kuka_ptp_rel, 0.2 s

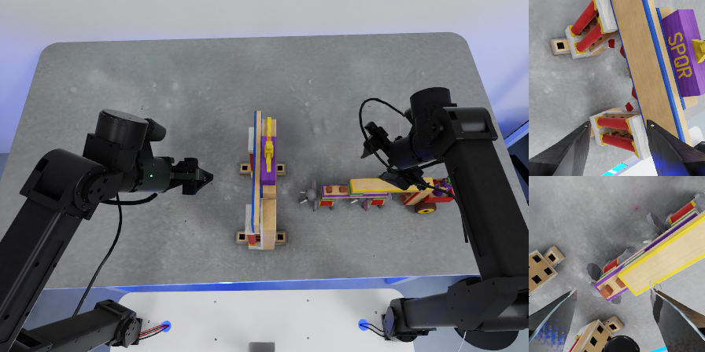R joints 2 89 87 -75 -19 46, 318 -244 191, 19 33 -93, -65 -66 -37, 54. L joints -22 75 85 -65 24 -21, 259 112 275, 29 -59 -75, -28 -81 52, 43. Camera 5 -8 847, 41 0 -91, -1 -100 0

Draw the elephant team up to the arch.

R: PTP_REL {A1 -2.01, A2 1.76, A3 0.99, A4 -2.00, A5 0.61, A6 5.53}
R: GRIP(53.9)
L: PTP_REL {A1 4.51, A2 1.14, A3 -0.29, A4 -3.14, A5 5.32, A6 12.82}
L: GRIP(43.4)
